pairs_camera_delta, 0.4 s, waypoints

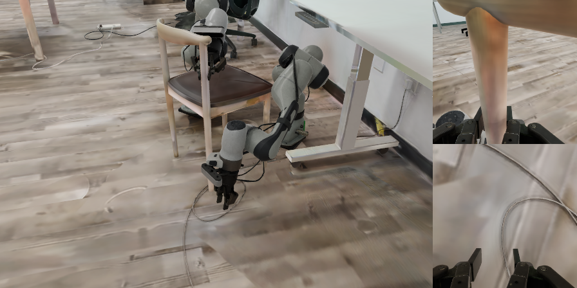R 25 241 1486, -14 88 46, -54 -46 71, 44. L -44 -248 1351, -17 83 -53, -98 -9 18, 31. Camera 1107, 0 -83 -56

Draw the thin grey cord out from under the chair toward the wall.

R: position x=-4 y=+7 z=+3 rotation rx=+0.7 ry=-0.5 rz=+0.7 grip=+1 | L: position x=-4 y=-47 z=+3 rotation rx=-3.8 ry=+0.1 rz=-2.8 grip=-30
